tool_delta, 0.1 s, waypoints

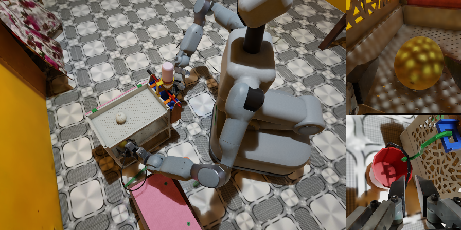R 0 1187 803, -23 71 -67, -81 -52 -27, 15. L -326 1142 452, -78 34 52, 56 1 83, 81. Camera 1366, 0 87 50, 100 0 0

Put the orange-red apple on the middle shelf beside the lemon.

R500500500499500500501 L497501476499499499502
